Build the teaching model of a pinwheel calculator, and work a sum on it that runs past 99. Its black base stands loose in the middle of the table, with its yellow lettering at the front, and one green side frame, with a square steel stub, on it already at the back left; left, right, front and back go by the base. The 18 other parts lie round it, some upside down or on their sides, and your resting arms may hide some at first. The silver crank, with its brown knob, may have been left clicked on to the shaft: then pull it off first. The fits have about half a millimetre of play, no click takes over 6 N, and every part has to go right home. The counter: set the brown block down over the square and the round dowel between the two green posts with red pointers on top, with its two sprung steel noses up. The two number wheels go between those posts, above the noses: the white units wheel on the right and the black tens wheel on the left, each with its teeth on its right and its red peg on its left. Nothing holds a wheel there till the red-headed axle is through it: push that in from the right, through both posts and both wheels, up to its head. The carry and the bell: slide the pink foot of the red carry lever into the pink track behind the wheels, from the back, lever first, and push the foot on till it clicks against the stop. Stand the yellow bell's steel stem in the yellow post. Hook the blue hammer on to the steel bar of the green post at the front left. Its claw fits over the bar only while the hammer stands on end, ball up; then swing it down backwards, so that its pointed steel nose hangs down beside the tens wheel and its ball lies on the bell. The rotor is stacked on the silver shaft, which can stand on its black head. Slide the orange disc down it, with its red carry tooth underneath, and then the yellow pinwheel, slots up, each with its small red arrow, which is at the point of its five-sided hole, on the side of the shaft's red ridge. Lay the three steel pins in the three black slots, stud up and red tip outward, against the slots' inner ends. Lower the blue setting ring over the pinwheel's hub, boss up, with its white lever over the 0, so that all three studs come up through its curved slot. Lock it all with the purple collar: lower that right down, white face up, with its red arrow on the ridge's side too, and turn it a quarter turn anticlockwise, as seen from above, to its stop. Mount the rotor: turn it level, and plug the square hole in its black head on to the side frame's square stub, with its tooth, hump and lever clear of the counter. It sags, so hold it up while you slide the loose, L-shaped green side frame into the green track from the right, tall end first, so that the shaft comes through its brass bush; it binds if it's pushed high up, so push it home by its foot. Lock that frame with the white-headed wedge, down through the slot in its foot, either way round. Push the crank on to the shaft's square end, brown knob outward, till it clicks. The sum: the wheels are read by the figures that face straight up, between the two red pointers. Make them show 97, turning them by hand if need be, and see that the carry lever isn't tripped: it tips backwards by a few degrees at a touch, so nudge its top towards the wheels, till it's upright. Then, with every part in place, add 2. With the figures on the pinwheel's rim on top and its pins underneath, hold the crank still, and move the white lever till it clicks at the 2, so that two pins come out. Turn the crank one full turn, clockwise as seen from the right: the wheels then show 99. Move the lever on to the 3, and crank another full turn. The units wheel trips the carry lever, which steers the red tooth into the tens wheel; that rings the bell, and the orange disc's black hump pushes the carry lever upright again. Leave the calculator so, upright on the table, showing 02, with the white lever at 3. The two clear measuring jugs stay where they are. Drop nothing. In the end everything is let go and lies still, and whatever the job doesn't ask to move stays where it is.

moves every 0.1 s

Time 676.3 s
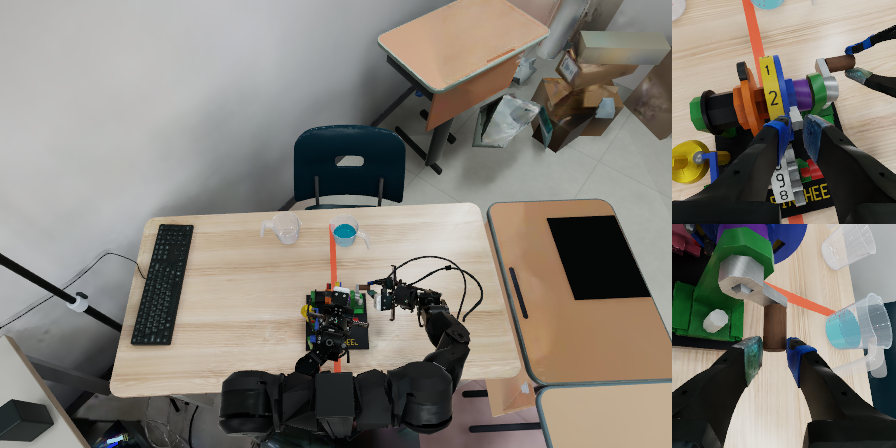C560 R517793361421546541503437577017e560731301 L500778345515566574598499480010e456748267

L502512489494501500500
L502512489494501500500
L502511489494501500500
L502511489494501500500
L502511490494501500500
L502511489498501501500
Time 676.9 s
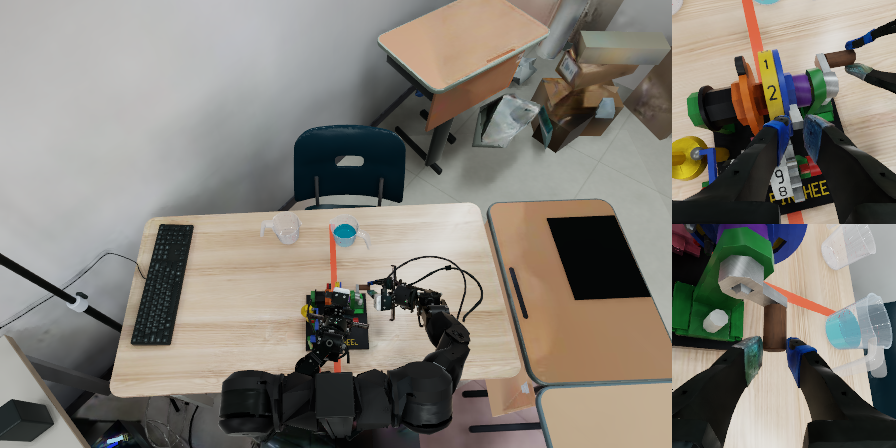C560 R517793361421546541503437577017e560731301 L500779344515566573598499480010e456748266

L501508491503501501500
L501507492
L502505494
L502504495
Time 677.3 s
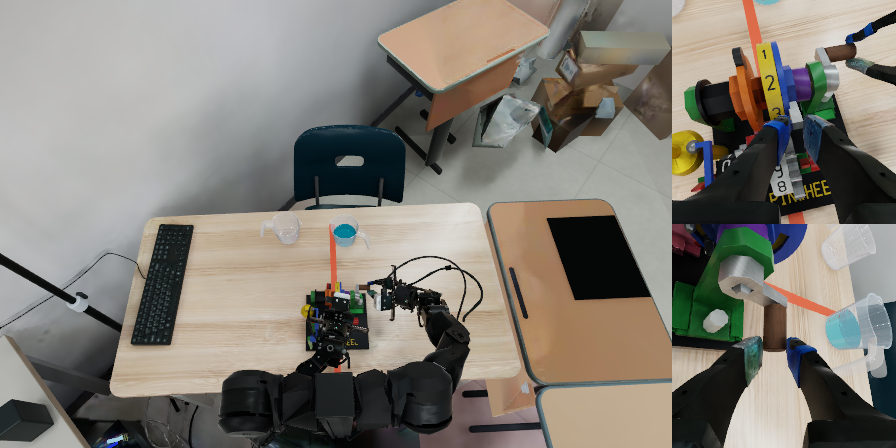C560 R517793361421546541503437577017e560731301 L500781343515564575598501480010e455748264

L502503496
L502503496
L501503497
L502502497
L501502497
L501502497
L501501498
L501501498
L501501498
L501499500500501500508
